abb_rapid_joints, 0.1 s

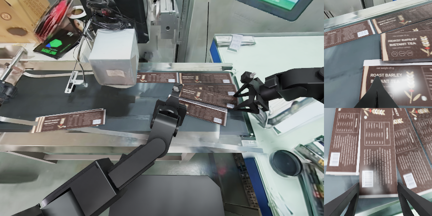R joints -38 56 56 -85 -50 48 36, 511 -251 27, 15 55 -82, 96 -28 -1, 59. L joints 10 -7 -52 100 -1 34 -51, 510 -14 14, 79 -20 -58, -30 -95 -9, 0. Torso joints 124. Base. Camera 219 26 481, 50 0 -86, 1 -100 0
T_ROB_R: MoveAbsJ [-38.3,55.7,56.4,-85.1,-50.0,47.8,36.0], vmax, fine, tool0;
T_ROB_R: g_MoveTo 59.4;
T_ROB_L: MoveAbsJ [9.6,-7.1,-52.3,99.8,-1.4,34.2,-51.3], vmax, fine, tool0;
T_ROB_L: g_MoveTo 0.0;
Set_torso [123.8];
Set_base [0.0,0.0,0.0];

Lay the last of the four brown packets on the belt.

T_ROB_R: MoveAbsJ [-38.5,55.8,56.4,-85.1,-50.0,47.8,36.0], vmax, fine, tool0;
T_ROB_R: g_MoveTo 55.3;
